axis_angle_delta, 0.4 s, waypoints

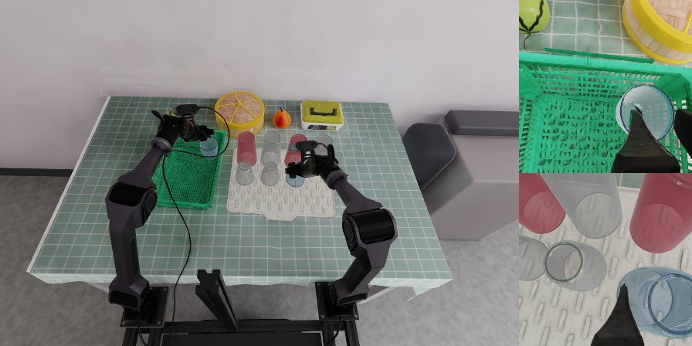R 421 -206 97, 51 17 -85, 18 -98 -9, 61. L 547 158 146, 56 -17 -81, -8 -98 16, 34. Camera -147 -25 926, 56 -4 -83, -3 -100 3

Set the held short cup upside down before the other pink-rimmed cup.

right position: 0.7 -0.1 -0.7; rotation: -0.79 -0.54 0.28 6.4; gripper: 4.3
left position: 0.7 0.2 -1.4; rotation: 0.88 -0.27 -0.39 4.1; gripper: 3.4
